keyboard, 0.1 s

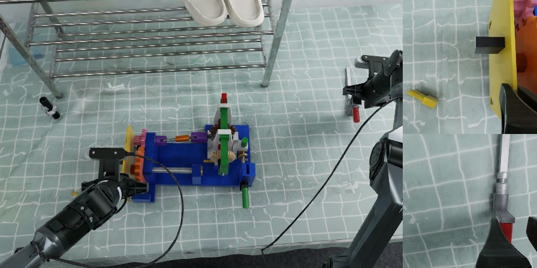R 439 828 486, 1 99 14, 99 1 -12, 35. L -195 781 248, -1 87 49, 100 2 -1, 4. Camera 899, -1 90 43, 100 1 0

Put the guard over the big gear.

L> d2 r1 x4
